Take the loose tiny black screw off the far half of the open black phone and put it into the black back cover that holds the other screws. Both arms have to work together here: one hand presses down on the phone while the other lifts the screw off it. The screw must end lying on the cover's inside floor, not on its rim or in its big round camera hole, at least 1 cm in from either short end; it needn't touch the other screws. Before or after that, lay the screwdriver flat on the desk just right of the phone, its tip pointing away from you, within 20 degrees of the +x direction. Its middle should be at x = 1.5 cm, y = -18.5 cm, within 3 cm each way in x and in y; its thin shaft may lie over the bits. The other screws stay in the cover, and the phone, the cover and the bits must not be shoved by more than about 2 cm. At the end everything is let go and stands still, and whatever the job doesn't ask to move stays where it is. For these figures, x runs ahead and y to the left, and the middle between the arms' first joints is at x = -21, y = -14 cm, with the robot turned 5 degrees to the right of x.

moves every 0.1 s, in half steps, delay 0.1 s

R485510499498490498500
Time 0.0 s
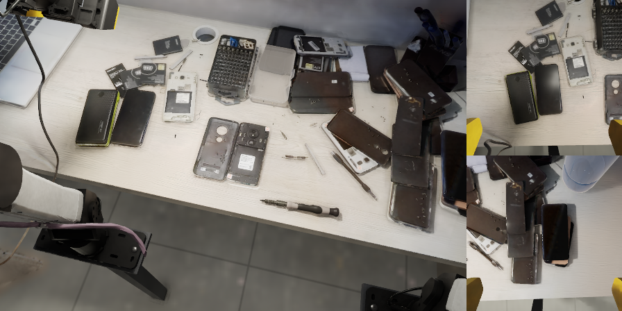C562 R616601324512588545596500473094 L443602367513589544597498475094

R473522495495480497500
R439546490490454492489
R409556486489432488489
R390562482489416486485
R386568482489408484490
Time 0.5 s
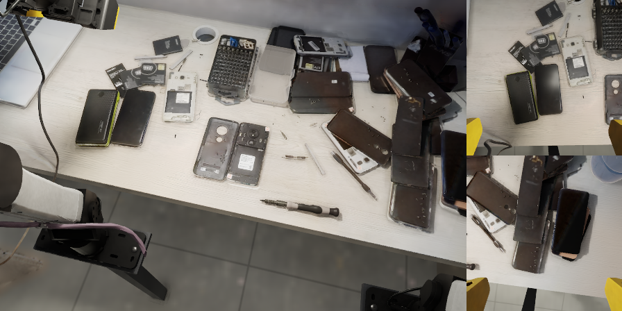C562 R605611322503593538600498497082 L443602367513589544597498475094

R385572485487406484486
R386574482487406484490
R390576482487406484486
R390576482487408486490
R391578484487408486486
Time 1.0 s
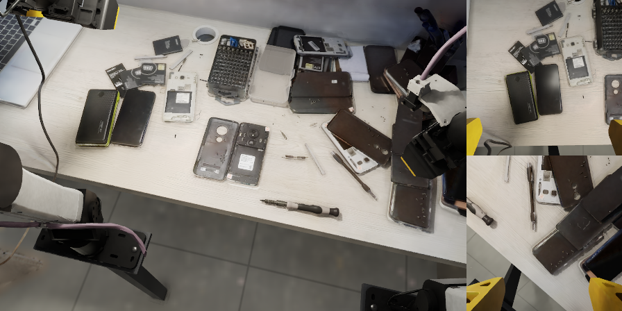C562 R577630317490597521577494564056 L443602367513589544597498475094

R391584486483408485491
R403582485483414485488
R413576485485418487492
R432562487490438490493
R445550491492454491500
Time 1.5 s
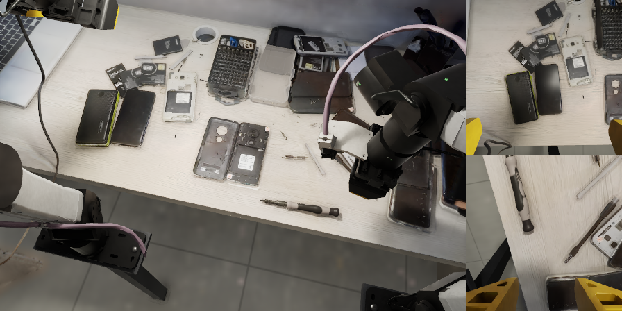C562 R558646314491600504534500594039 L443602367513589544597498475094

R443556493496474489500
R435570493497486486500
R449564490497496486500
R469548490497504486500
R485524499500506492500
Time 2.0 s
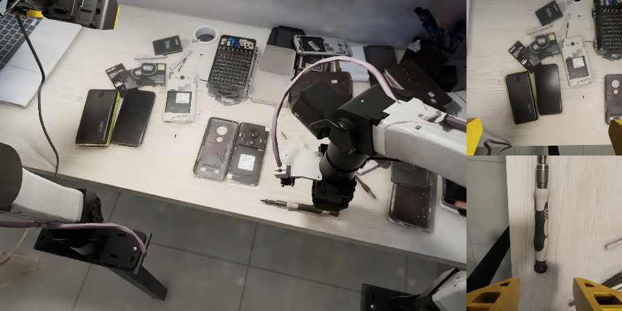C562 R546658312498600498515502599037 L443602367513589544597498475094

R492510502502506498500
R496504503
R495502503
R496502503
R496502503
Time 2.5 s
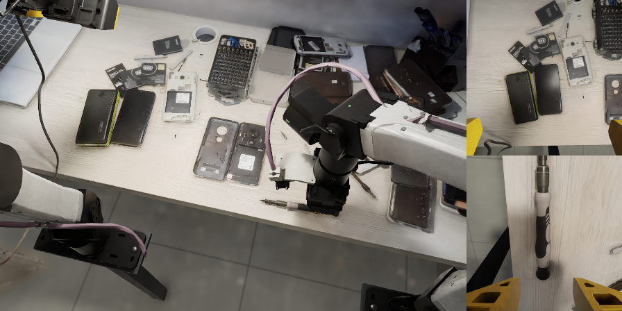C562 R545660312500600498518502598037 L443602367513589544597498475094

hold
hold
hold
hold
R493528493
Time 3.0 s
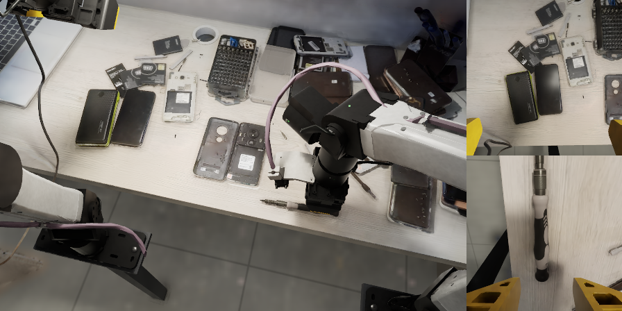C562 R544660312500600498519502598037 L443602367513589544597498475094

R485554489500502498500
R489564484
R493560485497504496500
R496542493
R501530496
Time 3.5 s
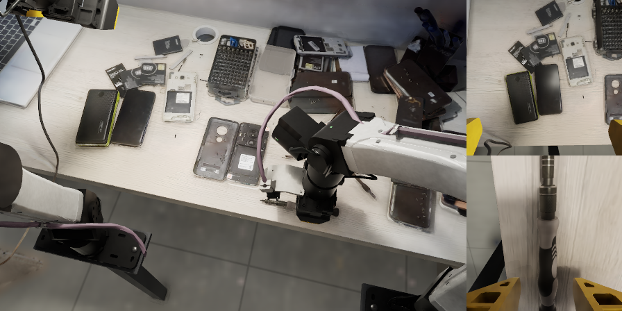C562 R542672311500600499519501598037 L443602367513589544597498475094

R502522500
R502518500
R502514500
R502510500
R502506500
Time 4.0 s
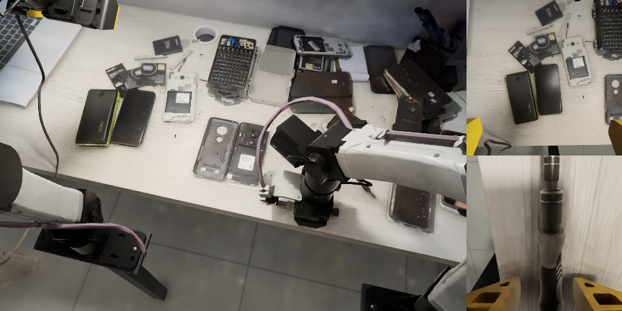C562 R542675310501600499520501598037 L443602367513589544597498475094

hold
hold
hold
hold
R500500502500500500473
R500500500500500500473
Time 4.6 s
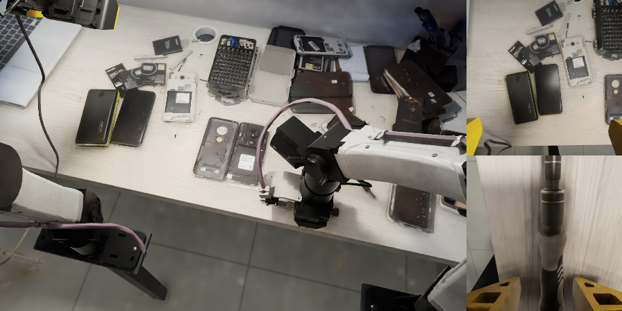C562 R542676310501600499520501598030 L443602367513589544597498475094

R500500500500500500487
R500500500500500500494
R500500500498500500494
R500500500498500500494
R497486505
R495474507
R492458510
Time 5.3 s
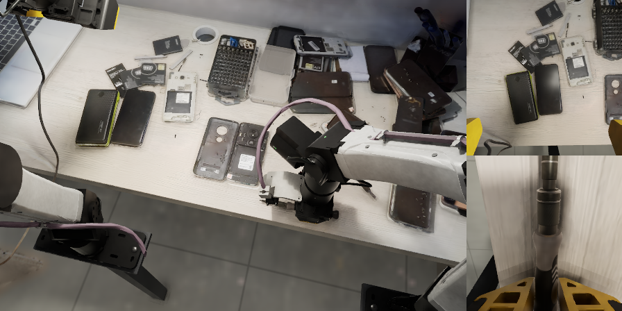C562 R542676310502600498520502598016 L443602367513589544597498475094

R487444515505500505490
R480446522507514507490
R477450525509528506504
R468454535512556508500
R467460537509576506500
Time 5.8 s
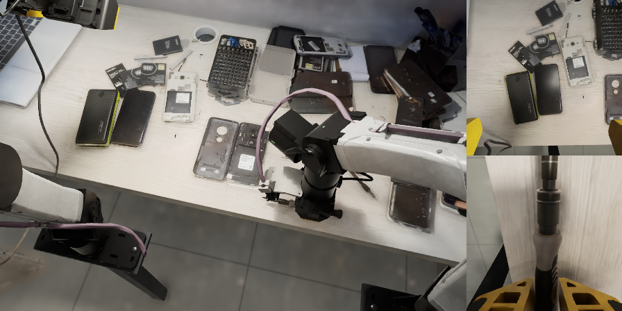C562 R542671310504600495527503596016 L443602367513589544597498475094

R463468538509590506490
R462480536505598503490
R464484534505602503504
R462484536505602503500
R462482534505604503500
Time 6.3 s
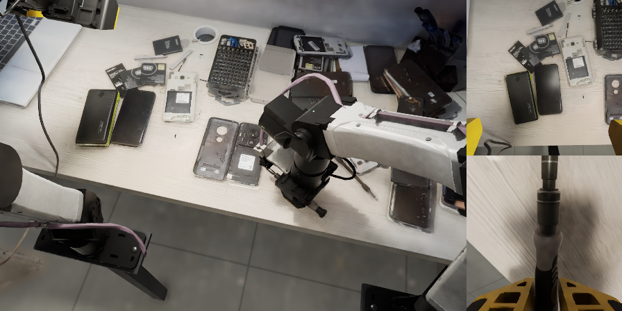C562 R537669316502600498573500568016 L443602367513589544597498475094

R460482535505604503490
R463486530503600504490
R467488527505594503504
R470492524503578504500
R474496522503562504500
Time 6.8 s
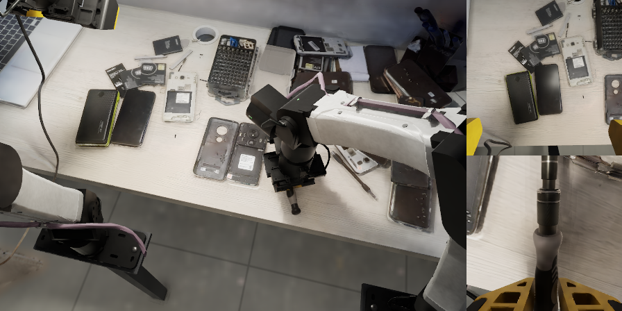C562 R532669322502600498600498509016 L443602367513589544597498475094

R477506517503538504490
R480514514503522504490
R482514512503510505504
R486512509503506504500
R491508504
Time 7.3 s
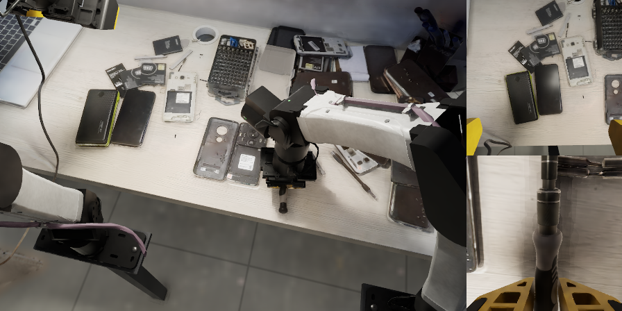C562 R530673324502600499600498493016 L443602367513589544597498475094

R494510499500502502490
R494508499
R495508497500500502504
R497506496
R497506495
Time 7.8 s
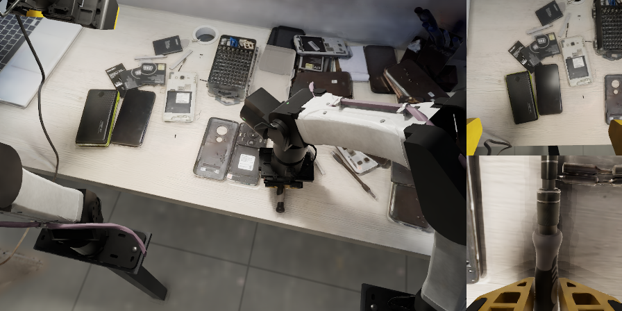C562 R529675324501600499600499492016 L443602367513589544597498475094

R497504496498498500490
R495502497
R495500497500498500519
R496498499500498502519
R496498499500500502513
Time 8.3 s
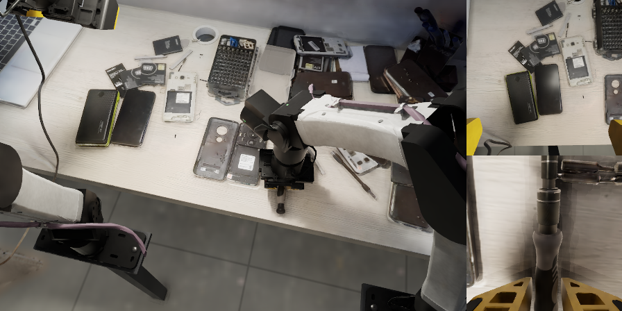C562 R530676324501600499600499492027 L443602367513589544597498475094

R496498499
R495498497
R496498499
R498498498
hold
hold
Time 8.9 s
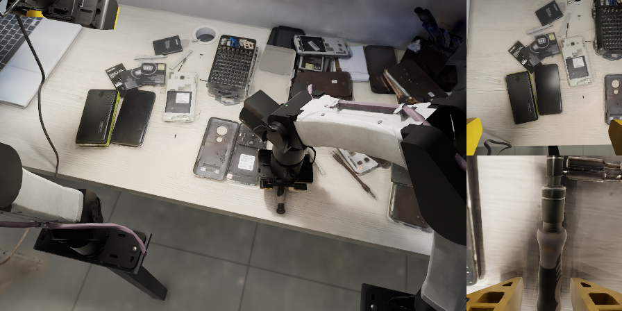C562 R529676324501600499600499492033 L443602367513589544597498475094

hold
R497478505 L516512499498500500496
R495456507 L530524498494500501495
R492442510 L566552493488498502486
R486430519507500505500 L590572492485494505488
R478430523513500505500 L607592486481488506482
R472428524522500506500 L608598488479482508487
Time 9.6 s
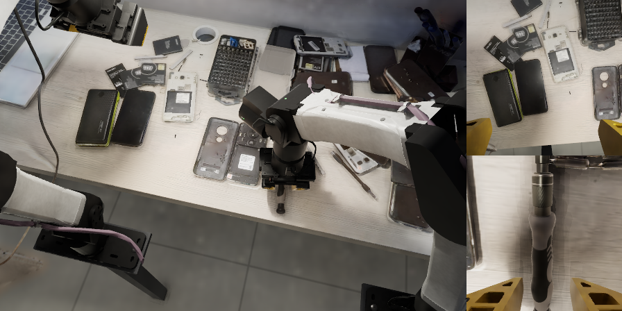C562 R530672323504600495600496492033 L458611365515592536595497468075

R455442528546502503488 L608604490475480509482
R447456531565506499488 L609604494478478511487
R445470532578512494483 L611604494480480510482
R460482526581518488489 L613604491479480508487
R475488530578522484491 L614604489479482508481
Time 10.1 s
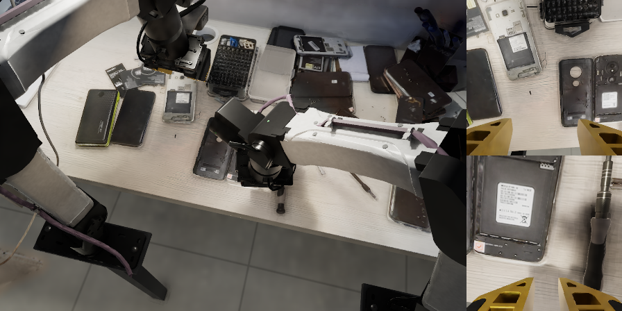C562 R515667325500595531600502494011 L487636361507598518595499470042

R486488533574522485495 L618600490479482508487
R497504535558520486493 L624592497481484506481
R504524530542516485500 L631586502484484501487
R511532522524512487500 L617578503485486499494
R511528516516510489500 L602570500489488496500
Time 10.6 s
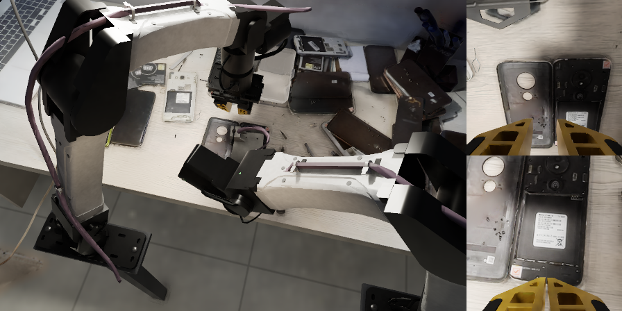C562 R510669328506580559599502487000 L510660358497600502597504474016

R511524514511506492500 L574546501493490495500
R508524511509504492500 L554528503497492495500
R510522508507504493500 L536508507499494494500
R511522506505502493500 L524500507501496494500
R511520506505502493500 L520496508501498496500
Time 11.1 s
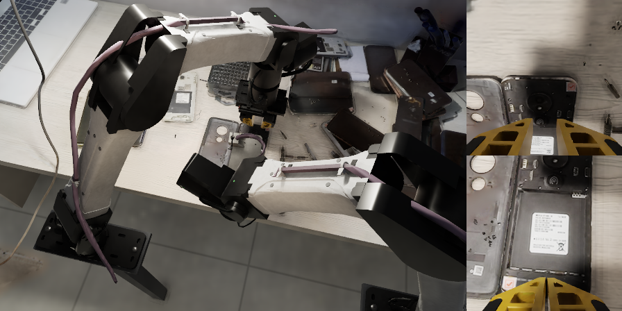C562 R510673329508579561599501485000 L518667357496600497597503477016

R511522506505502493500 L516496507
R511520504505502493500 L516496507
R513520502502502491500 L513498505
R514520499500502490500 L511498504
R514520499500502490500 L506500501
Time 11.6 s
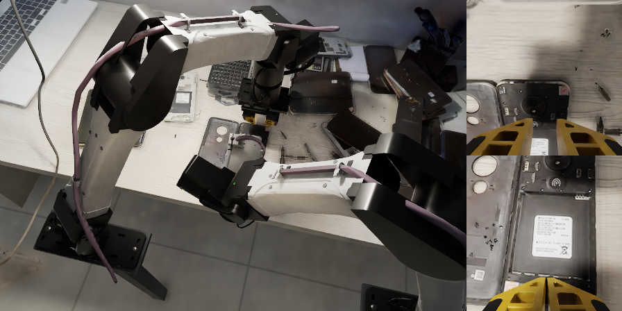C562 R509674330508577563599503485000 L520667358498600498597502478016

R514520499500502492500
R514520499498500492500
R514518499498500492500
R512518498496500493500
R512518498496500493500
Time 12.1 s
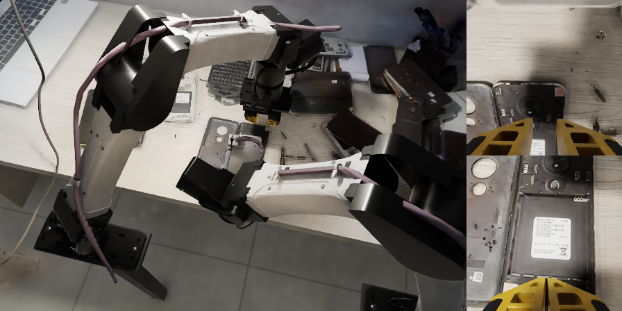C562 R509674330509576565599502484000 L521667358498600498598501478016

R512518498495500495500 L504510497
R509518496495500495500 L509520494
R507518494495500495500 L509528492
R507518494495500495500 L507530494
R507518494493500495500 L497530495
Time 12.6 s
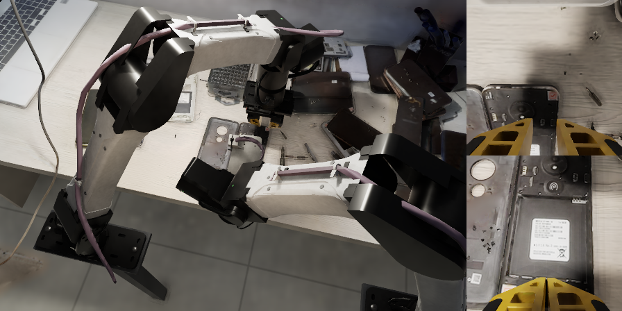C562 R510674331510575565599501484000 L523669358499600499597501478016

R507518494493500497500 L491532494
R505518495493498497500 L488532492
R505518493493498497500 L486532491
R505518493493498497500 L486530491
R505518493493498497500 L486528491
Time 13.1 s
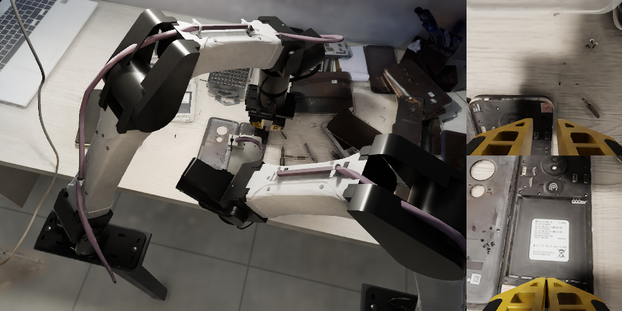C562 R510674331510575565599501484000 L524672358500600499598500478016

R507518493493498497500 L486526491
R505518493493498497500 L486526491
R507518493493498495500 L486522491
R507518493493498495500 L486520491
R505518493493498497500 L486518491
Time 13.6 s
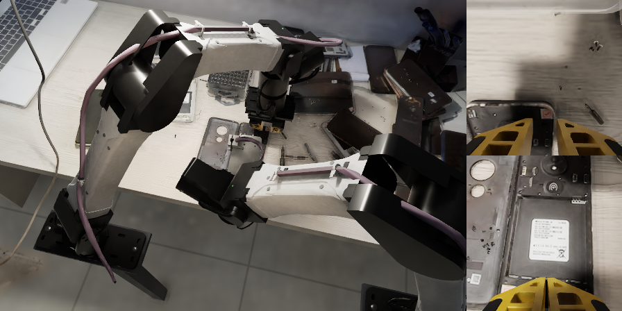C562 R510674331510575565599501484000 L524673358500600499598500478016

R505518493493498497500 L486518491
R507518493493498495500 L486518491
R507518493493498495500 L488512492
R507518493493498497500 L493506497
R507518493493498497500 L495504497
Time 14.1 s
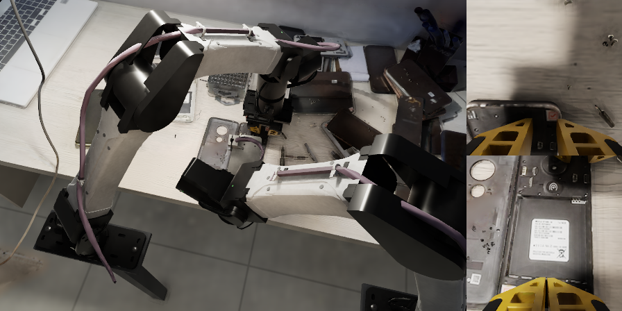C562 R510674331510575565599501484000 L522675357498600498598501478016

R507518493493498497500 L495504497
R507518493493498495500 L495504497500498500495
R507518493493498495500 L495502497500498500495
R507518493493498497500 L493502497500500502495
R507518494493500497500 L491504498500500502495
R507518493493498495500 L493504497500500502495
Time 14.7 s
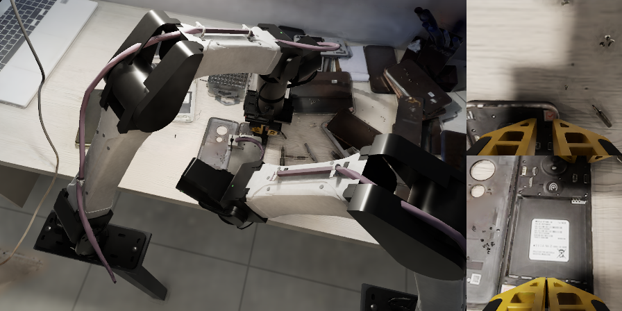C562 R510674331510575565599501484000 L523675357500600498598500478008

R505518493493498497500 L491504498500500502495
R505518493493498497500 L493504497
R507518493493498497500 L493502497
R507518493493498497500 L493504497
R507518493493498495500 L493504497
R507518493493498495500 L493492497498500502507
R507518493493498497500 L493480497
R505518493493498497500 L494462499
R507518493493498495500 L498444502
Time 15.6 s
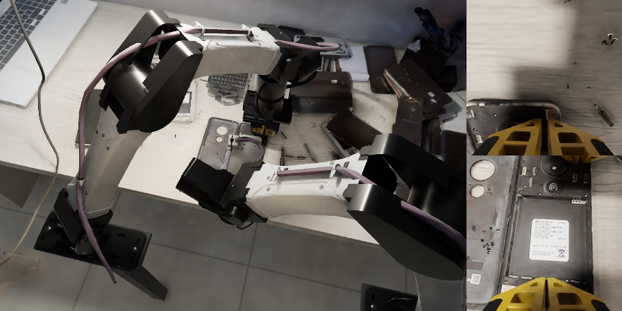C562 R510674331510575565599501484000 L522675356498600497598501478003

R507518493493498495500 L510444510505500495500
R507518494493500497500 L520450516508500490500
R507518494493500497500 L517458515508500490500
R507518493493498497500 L515460515509500492500
R505518493493498497500 L515460515509500492500
R507518493493498495500 L515460515509500492500
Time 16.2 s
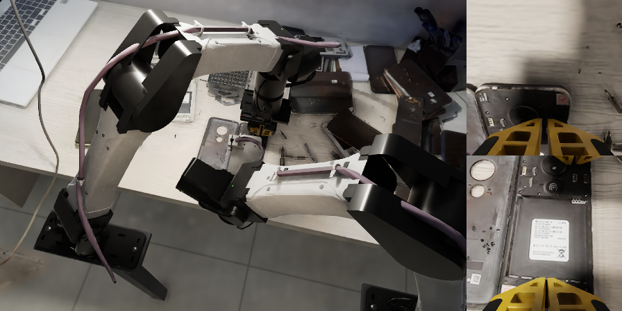C562 R510674331510575565599501484000 L520673355495600495598504478003

R507518493493498495500 L513464512507500493500
R505518493493498497500 L508472509505500495500
R505518493493498497500 L506478507505500495500
R507518493493498497500 L503486505
R507518493493498495500 L498496502
